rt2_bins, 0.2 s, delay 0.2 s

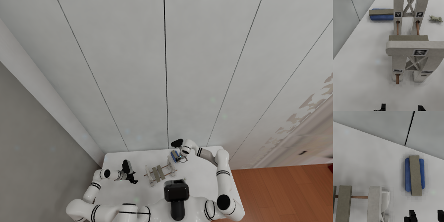R 406 -81 155, 19 7 -98, 36 -93 0, 43. L 297 288 146, 20 -36 -91, -94 -33 -8, 61. Camera -101 45 1355, 66 -3 -75, -8 -100 -2

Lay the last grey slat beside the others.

0 130 126 117 128 128 128 74 128 128 128 128 128 128 2
